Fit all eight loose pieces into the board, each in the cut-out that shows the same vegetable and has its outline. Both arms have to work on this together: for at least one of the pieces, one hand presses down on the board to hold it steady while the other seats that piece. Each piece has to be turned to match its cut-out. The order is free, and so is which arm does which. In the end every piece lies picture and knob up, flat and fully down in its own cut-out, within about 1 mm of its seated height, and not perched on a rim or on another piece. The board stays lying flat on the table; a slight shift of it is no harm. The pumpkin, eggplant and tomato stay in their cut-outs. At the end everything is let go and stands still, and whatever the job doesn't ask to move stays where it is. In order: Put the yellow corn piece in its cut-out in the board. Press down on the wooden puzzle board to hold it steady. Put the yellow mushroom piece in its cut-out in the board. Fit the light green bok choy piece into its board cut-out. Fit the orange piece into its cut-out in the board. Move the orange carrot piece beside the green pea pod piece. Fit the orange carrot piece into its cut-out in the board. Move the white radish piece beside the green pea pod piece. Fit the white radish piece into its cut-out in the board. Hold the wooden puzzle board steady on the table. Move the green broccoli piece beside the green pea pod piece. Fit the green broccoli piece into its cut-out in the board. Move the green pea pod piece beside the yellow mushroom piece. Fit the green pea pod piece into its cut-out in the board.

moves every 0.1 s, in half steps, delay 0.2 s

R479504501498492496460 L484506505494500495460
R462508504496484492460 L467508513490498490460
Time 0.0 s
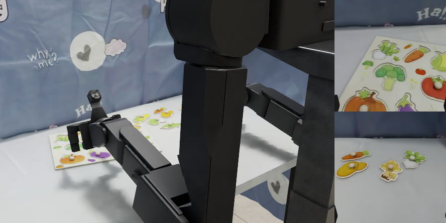C522 R540604549443533575579499561099e620605460 L449604479445535576582502558099e510604376

R436508509494476488462 L445508523485498486460
R429508514493472487483 L427508523481496485460
R449506514496478492500 L439506514486496492462
R450510512496480489500 L445512516486496489476
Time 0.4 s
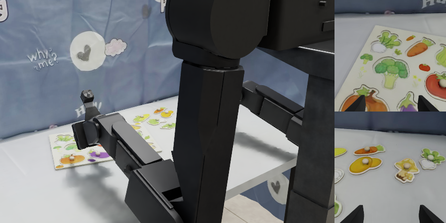C522 R529606549436541564570497572046e617604467 L443608482449550570581500558035e505604382

R443518509491474486500 L444524518479498484495
R447508510494480491500 L445510516487498490500
R451504518497482490500 L442508516487496490500
R443518509493474487500 L446530514479496484500
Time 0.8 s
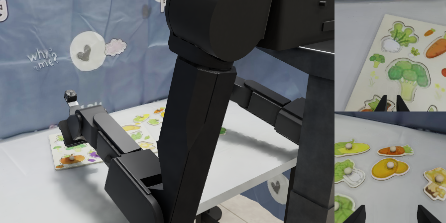C522 R518607550430548553558495581047e612602478 L433611486453561564581500559009e495602389

R453518509494480488500 L453526515484498488500
R451508518496482489500 L467518510495498496500
R443518509493474487500 L486532502
R453516512493480490500 L494536498
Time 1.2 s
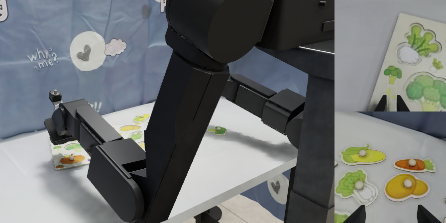C522 R508610550427556540545495589047e606598489 L426615488457570557580500561009e488599395

R455510519494482488500 L497520498
R447520510491476486500 L498506499
R453518512494482488500 L500504500
R458510516494486491500 L498502499
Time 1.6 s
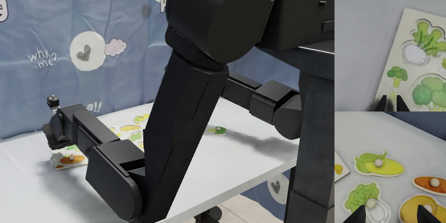C522 R496613551427564524528496596047e598593499 L426619488457571556579500561009e487599396

R462518504493484490500
R459522501492484491500
R463510502494486495500
R477508500495492496500
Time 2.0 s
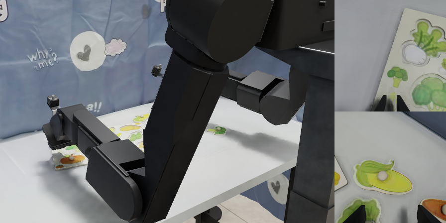C522 R489615554430569515518497598047e591587507 L425619488457571556579500561009e487599396

R483510499
R482510497
R480506497
R480502500
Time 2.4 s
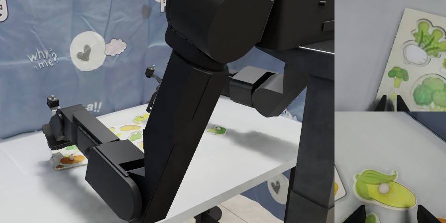C522 R486617554430571511515499599047e586583511 L425619488457571556579500561009e487599395

R482502501
R483504499498498499500
R486504499
R490500500
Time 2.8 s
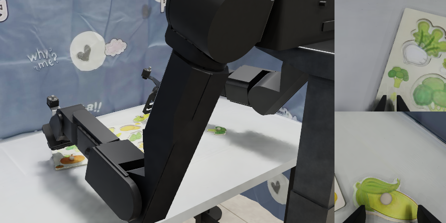C522 R483618554431571510514500599047e584582511 L425619488457571556579500561009e487599395

R494498498
R497498498
R497498498
R497498498
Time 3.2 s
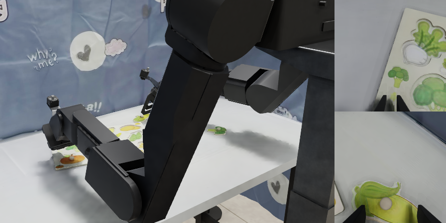C522 R482618554431571510514500599047e582581512 L425619488457571556579500561009e487599395

R497498498
R497498498
R496498499
R496498499
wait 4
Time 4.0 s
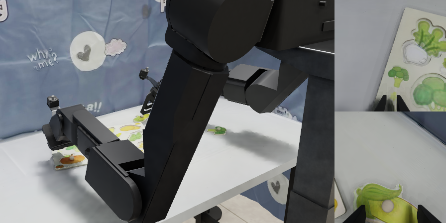C522 R481618554431571510514500599047e582581512 L425619488457571556579500561009e487599395

R494504498
R488508496
R486508495
R492510497
R498514503
R500516503
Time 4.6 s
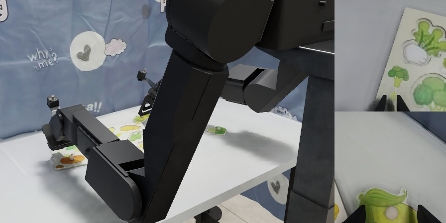C522 R479620553430571509513500599047e580581512 L425619488457571556579500561009e487599395

R499516502500500500484
R497512500500500500484
R498508499498500499491
hold
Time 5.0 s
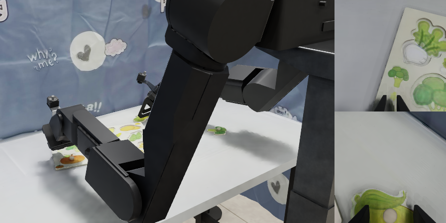C522 R479622554430571509513500599030e580580512 L425619488457571556579500561009e487599395

hold
hold
R500500500500502500477 L506512499498500499500
R500500500500500500477 L512524497495502496500
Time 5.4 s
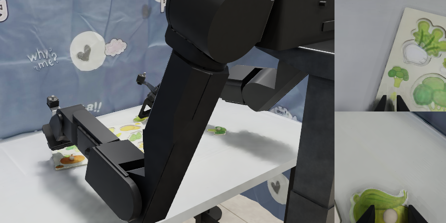C522 R479622554430571509513500599030e579580512 L425619488457571556579500561009e487599395

R495476504504500505488 L514528498495502496500
R491454508508500509500 L508522499496500495500
R477444485507496508500 L508518499
R468450463503490502500 L508518499498500496500
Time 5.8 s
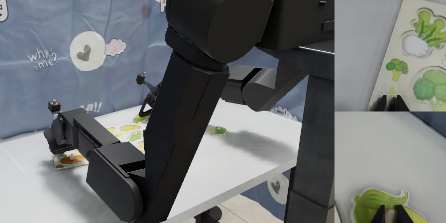C522 R478620554429570510513498599012e579580512 L427622487459573555580500560009e487599395

R469466464498492503490 L510520497
R463478457498490503490 L508518499
R461488455499490502490 L510518497
R456490449500488500490 L508518499
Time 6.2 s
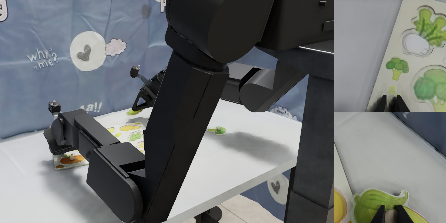C522 R472613547428569506507498600012e575580510 L427623487459573555580500560009e487599395

R450494440498486499490 L508518499
R454500442498488496490 L510518497
R460504450498490496490 L507516498
R466512452500490497490 L507516498
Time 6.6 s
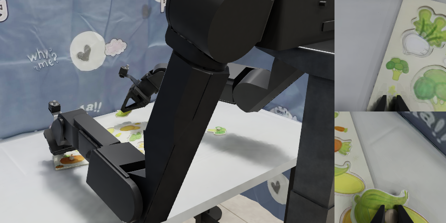C522 R463612537428569500499499600012e570579508 L426622487459573555580500561009e487599395

R474516462500492497490 L505516496
R480518470498492496490 L504516495
R484514475500494497490e487486507 L505516496
R486510482498496499490e491486508 L505516496
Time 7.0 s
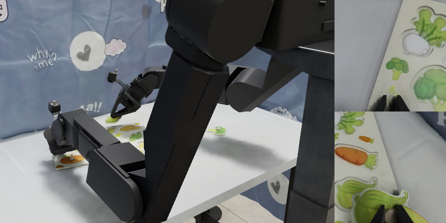C522 R456614527429571494492500600012e564577507 L426623487459573555580500561009e487599395

R497510490 L505516496
R502514501 L504516495
R500512497 L504516495
R499516494 L505516496
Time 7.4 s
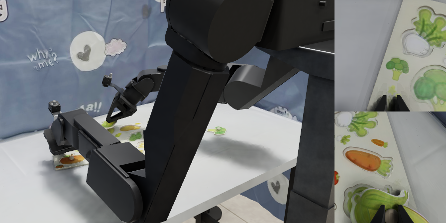C522 R455615525430571493490500599012e562576507 L426623487459573555580500561009e487599395

R497516490 L505516496
R498520489 L505516496
R500518490 L505516496
R503516492e502496507 L504516495
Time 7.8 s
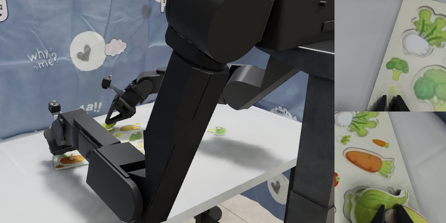C522 R454617524429570493490500599012e562576507 L426623487459573555580500561009e487599395

R504512495e504496508 L504516495
R507510500 L505516496
R509504514 L505516496
R509504514 L505516496
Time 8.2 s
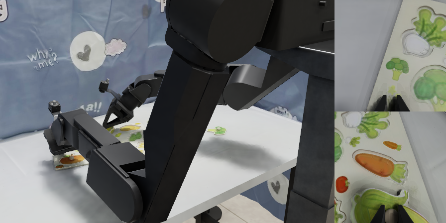C522 R453618520429570491489501599012e561576507 L426623487459573555580500561009e487599395

R508504516 L504516495
R507502513 L504516495
R504500508 L505516496
L505516496
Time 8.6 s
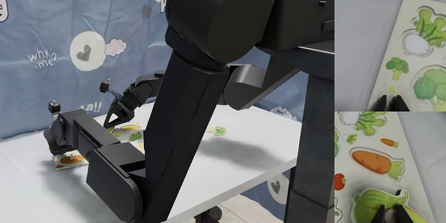C522 R454619522430571492489500599012e562575507 L426623487459573555580500561009e487599395

L505516496
L505516496
R501506498 L504516495
R502512497500502500490 L504516495
R506518495 L505516496
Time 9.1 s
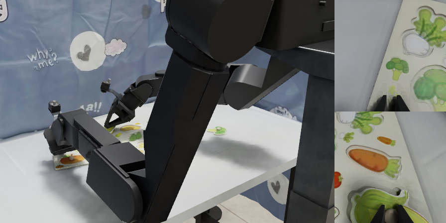C522 R454619523429571493490500599012e562575507 L426623487459573555580500561009e487599395

R506518492 L505516496
R504518491 L505516496
R504520488 L505516496
R505522486 L505516496
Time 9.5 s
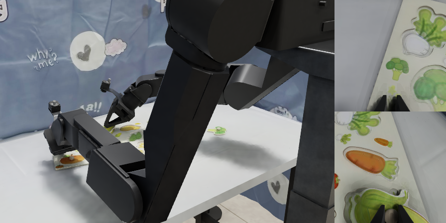C522 R453619523429570494491499600012e562575507 L426623487459573555580500561009e487599395

R505522486 L504516495
R505522484e503500502 L504516495
R506524482e503500502 L505516496
R508522486 L505516496
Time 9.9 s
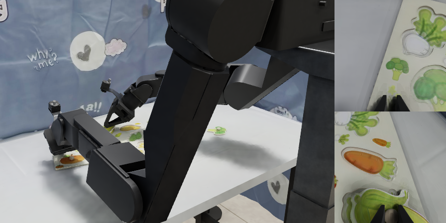C522 R453619523428570494492500600012e562575507 L426623487459573555580500561009e487599395

R505514494 L504516495
R505512494 L504516495
R506514492 L505516496
R506514492 L505516496
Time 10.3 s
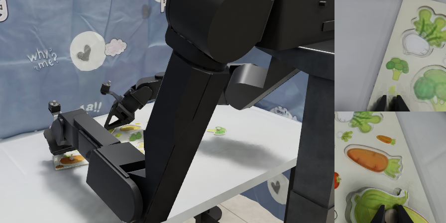C522 R453621522429570494491500600012e562575508 L426623487459573555580500561009e487599395

R504512495 L505516496
R504510495 L505516496
R504508495 L504516495
R504508495 L504516495
R504508495 L505516496
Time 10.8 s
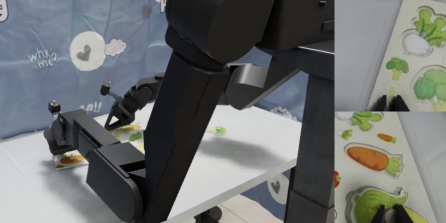C522 R453621522429570494491499600012e562575508 L426623487459573555580500561009e487599395

R504508495 L505516496
R504506495 L505516496
R503504492 L505516496
R502502491 L504516495
R502504491 L504516495
R500504490497498500490 L505516496
R500504490 L505516496
R500504493 L505516496
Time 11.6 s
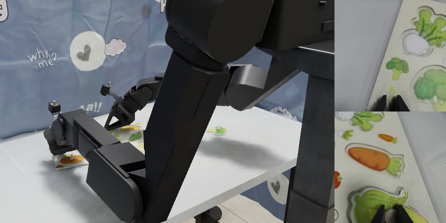C522 R454621521429570494491500600012e562576507 L426623487459573555580500561009e487599395

R501504496 L504516495
R501504496 L505516496
R501504496 L505516496
R501504496 L505516496
R501504496 L504516495
R501504496 L504516495
R498502496 L506516495
R496500495499498502490 L505516496
R498502496 L505516496
R498502499499500502490 L504516495
L505516496
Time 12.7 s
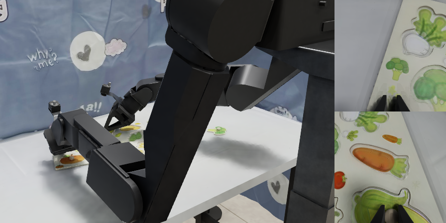C522 R453621520428569492490500599012e562576507 L426623487459573555580500561009e487599395

L505516496
L505516496
L504516495
L504516495
L505516496
L505516496
L505516496
R499500504 L504516495
R499498504503502500490 L504516495
R500500507 L504516495
R498500506 L505516496
R499498504 L505516496
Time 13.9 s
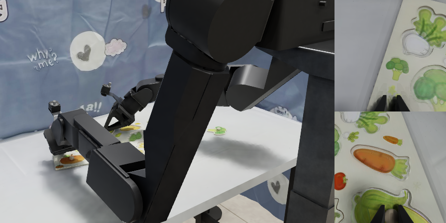C522 R453621520428569492490501599012e562576507 L426623487459573555580500561009e487599395

R499498504 L505516496
R499498504 L505516496
R498498503 L504516495
R499498504 L504516495
R499498504 L505516496
R499498504 L505516496
R499498504 L504516495
R500496507504502498490 L504516495
R501492508506504495490 L506516495
R500492507505502496490 L505516496
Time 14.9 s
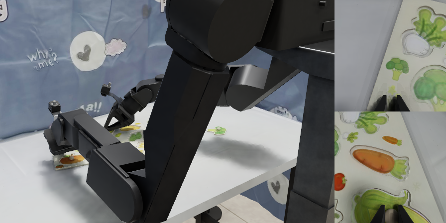C522 R453621520428569493490501600012e562576507 L426623487459573555580500561009e487599395

R498492506 L505516496
R496490505 L504516495
R498490506 L504516495
R498490506 L505516494
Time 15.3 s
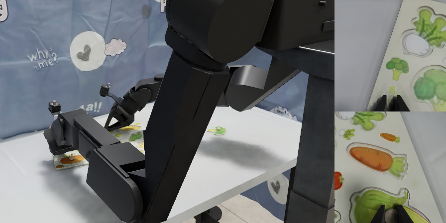C522 R453622521430571495492500600012e562576507 L426623487459573555580500560009e487599395

R498490506 L505516496
R498490506 L505516496
R498490506 L505516496
R498492506 L504516495
R498494506 L505516494
R499494504 L504516495
R499494504 L505516496
R499494504 L506516495
R499494504 L504516495
R499496502 L504516495
R500498503 L504516495
L506516495
L505516496
R499502502 L506516495
R497506500500502500490 L504516495
R500506500 L504516495
R500506497 L505516494
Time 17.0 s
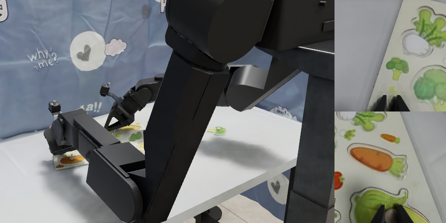C522 R453621521429570495491499600012e562576507 L426622487459572555580500560009e487599395

L505516494
L505516494
L505516494
L505516494
L505516494
L505516494
L505516494
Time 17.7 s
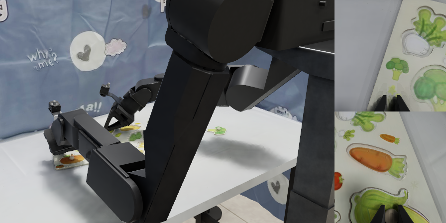C522 R453621521429570495492498600012e562576507 L426622487459572555580500560009e487599395

R498504499 L505516494
R498508499 L505516494
R501508498 L505516494
R501508498 L505516494
R501508498 L505516494
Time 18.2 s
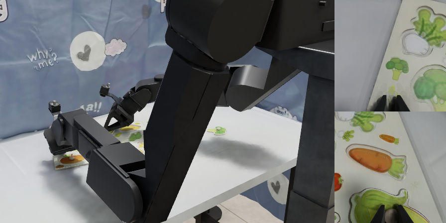C522 R453622521429570495492498600012e562576507 L426622487459572555580500560009e487599395

R501508498 L505516494
R502508497 L505516494
R501508498 L505516494
R501506498 L505516494
R501506498 L505516494
R500500500500500500514 L505516494
R496490502500500503506 L505516494
R493482502502500504507 L505516494
R488470499502498507500 L505516494
R497470498499498504508 L505516494
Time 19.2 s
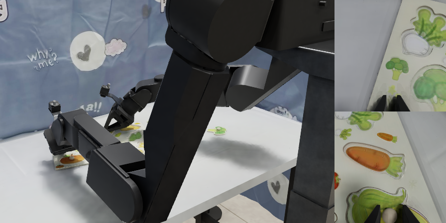C522 R453622522429570496493498600019e562576507 L426623487459572555580500560009e487599395

R504472498496500502508 L505516494
R510476500496502502505 L505516494
R511480498498500503521 L505516494
R513484493496500505521e523504510 L505516494
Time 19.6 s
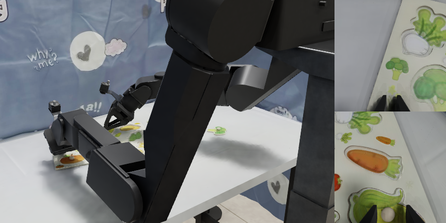C522 R454619523430571497494498600026e563576508 L426623487459572555580500560009e487599395

R513486493498500503512e522504511 L505516494
R512490494 L505516494
R501490488 L505516494
R498492483498496503500 L505516494
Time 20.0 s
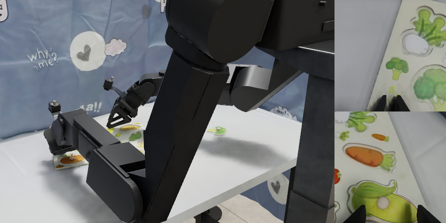C522 R456617524429571498496499600046e566576509 L426623487459572555580500560009e487599395

R499496484 L505516494
R498496486 L505516494
R498496489 L505516494
R499496494 L505516494
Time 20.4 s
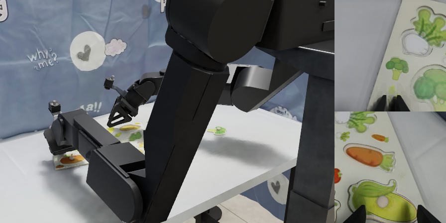C522 R456616523429570497495499600046e566577509 L426623487459572555580500560009e487599395

R500498497 L505516494
L505516494
L505516494
R514488511500508500500 L505516494
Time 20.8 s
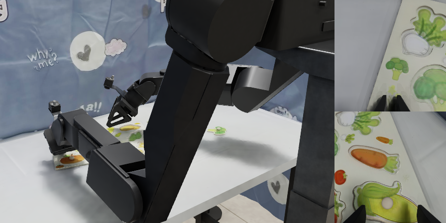C522 R456616522429570496495500600046e568578509 L426623487459572555580500560009e487599395

R529476525500516500500 L505516494
R544476538500522503500 L505516494
R553482553500528503500 L503516492
R552488550500526503500 L505516494
R553492546500524503500 L505516494
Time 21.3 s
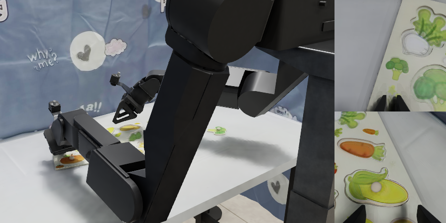C522 R464614528430571506509500600046e574581508 L426623487459572555580500560009e487599395

R555492550503526502500 L505516494
R554492551503526502500 L505516494
R554496551502526501500 L505516494
R556496552502528501500 L505516494
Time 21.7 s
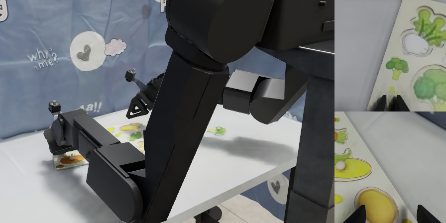C522 R475614537431570518526500597046e582586506 L426623487459572555580500560009e487599395

R554494551502528501500 L505516494
R557496551502528501500 L505516494
R558496552502528501500 L505516494
R557496551501526498500 L505516494
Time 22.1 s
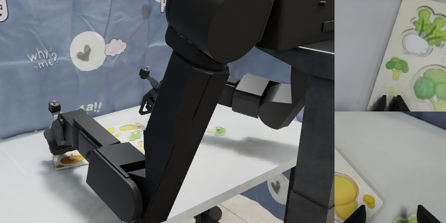C522 R486614547437570532546501589046e589589504 L426623487459572555580500560009e487599395

R558498552501526498500 L505516494
R559496555502528501500 L505516494
R558498552502528501500 L505516494
R560500553501528498500 L505516494
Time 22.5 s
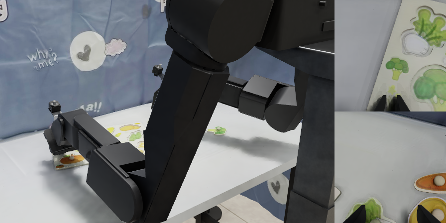C522 R496614555443571542560501580046e593591503 L426623487459572555580500560009e487599395

R560498553501528498500 L505516494
R558496552503526500500 L505516494
R556502548503526500500 L505516494
R551506542500524500500 L505516494
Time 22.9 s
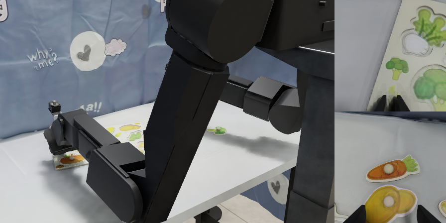C522 R507615564452571552573500568046e597592502 L426623487459572555580500560009e487599395

R541506536500520500500 L505516494
R537506534501516498500 L505516494
R532508527501514498500 L505516494
R529512525500510497500 L505516494
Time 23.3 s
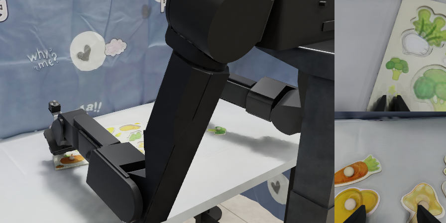C522 R514615570458571557581501558046e598592501 L426623487459572555580500560009e487599395

R524514521 L505516494
R523512520 L505516494
R521510519 L505516494
R518510516 L505516494
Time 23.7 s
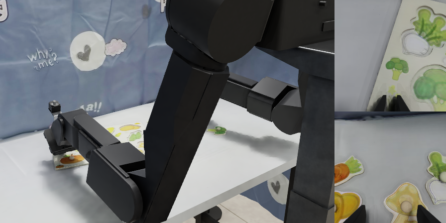C522 R517616573461571559583500555046e599592501 L426623487459572555580500560009e487599395

R519512515 L505516494
R521510516500504500500 L505516494
R516510512 L505516494
R511508506 L505516494
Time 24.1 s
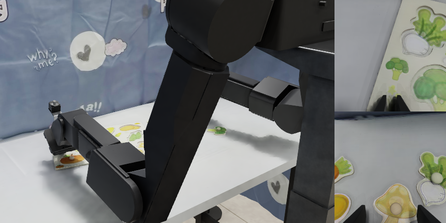C522 R519617575461570560583500555046e601592502 L426623487459572555580500560009e487599395

R506506505 L505516494
R506506505 L505516494
R506506505 L503516492
R506506505 L505516494
R505504504 L505516494
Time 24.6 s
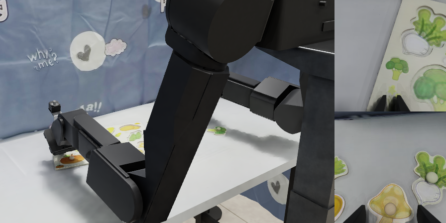C522 R520618576461570560584500555046e601592502 L426623487459572555580500560009e487599395

R503502502 L505516494
L505516494
L505516494
L505516494
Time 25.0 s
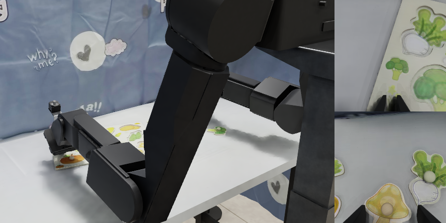C522 R521618576462571560584500554046e601592502 L426623487459572555580500560009e487599395

R490502500 L505516494
R484504498 L503516492
R480504497 L505516494
R478504499 L505516494
R480504500 L505516494
R483502502 L505516494
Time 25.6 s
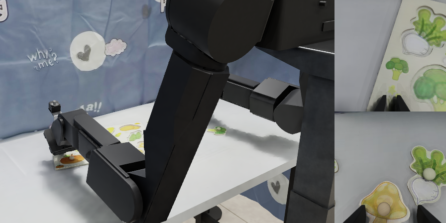C522 R521621576463571560585500553046e601592502 L426623487459572555580500560009e487599395

R483498502502498501484 L505516494
R482496504502498501484 L505516494
R482494501500498503491 L505516494
R484494501 L503516492
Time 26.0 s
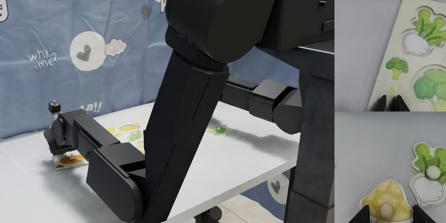C522 R521623577463571560585499553029e600592501 L426623487459572555580500560009e487599395

R484494498 L505516494
R485494496 L505516494
R485494496 L505516494
R486494499 L505516494
R487494497 L505516494
R491494498 L505516494
